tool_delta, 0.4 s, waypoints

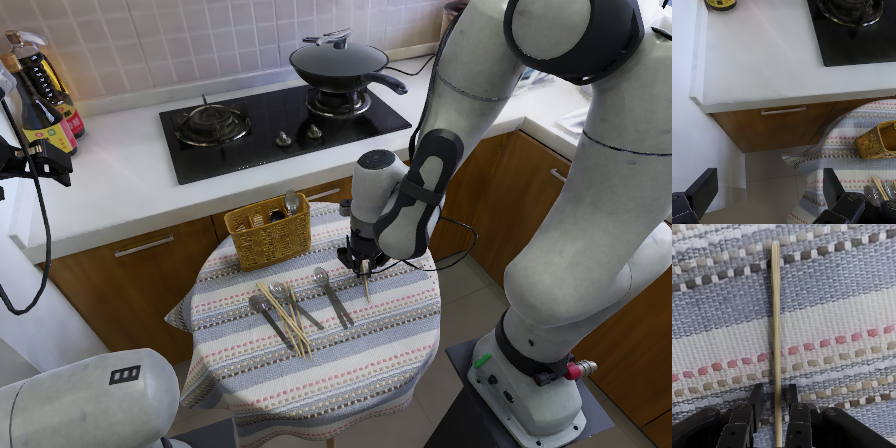R 70 778 565, 0 100 1, 100 0 8, 24. L -451 379 431, -13 87 49, 95 -4 31, 86. Camera 791, 0 73 68, 100 0 0

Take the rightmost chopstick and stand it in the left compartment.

R498501484500499500476 L507566523492481500448
